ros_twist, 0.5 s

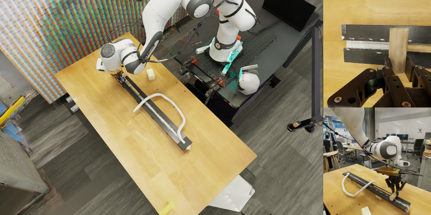R 609 -263 84, -13 -19 -97, -2 98 -19, 25. Camera 921 496 1218, -30 -35 -89, -76 65 0

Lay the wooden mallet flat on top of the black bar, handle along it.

twist: {linear: {x: -0.001, y: 0.001, z: -0.001}, angular: {x: 0.01, y: 0.00, z: 0.00}}
gripper: {position: 0.000}
